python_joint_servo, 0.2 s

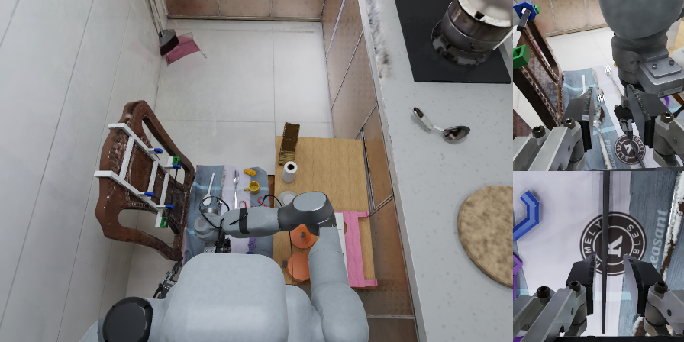R joints -1 90 -81 82 -26 0 -71, 270 114 78, -2 -3 -100, -5 100 -3, 26. L joints 151 -42 -22 -136 -4 -28 -33, 181 196 329, 91 -19 -37, -20 -98 0, 28. Camera 28 -34 1420, 41 2 -91, 5 -100 1
right.servo_j([-0.009, 1.565, -1.410, 1.428, -0.449, 0.005, -1.237])
right.gripper.move(0.026)
left.servo_j([2.643, -0.736, -0.392, -2.368, -0.073, -0.496, -0.580])
left.gripper.move(0.028)

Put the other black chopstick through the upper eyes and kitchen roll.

right.servo_j([-0.024, 1.568, -1.418, 1.407, -0.462, 0.012, -1.222])
right.gripper.move(0.025)
